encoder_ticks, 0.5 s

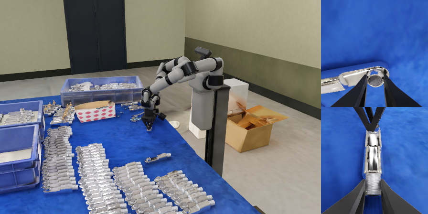R joints -40 69 -72 -126 40 4 -11, 358 -26 21, 33 80 -51, 92 -38 0, 21. L joints -94 22 -103 -76 -73 -54 6, 403 87 34, -5 -10 -99, 62 78 -11, 23. Camera 908 1703 787, -32 -88 -34, -94 34 0
1588,2836,1225,610,2502,2091,1919,21,980,2297,873,1179,1217,1430,2119,23

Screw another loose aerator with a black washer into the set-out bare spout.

1588,2837,1225,610,2502,2091,1918,0,1017,2322,928,1132,1028,1420,2199,16
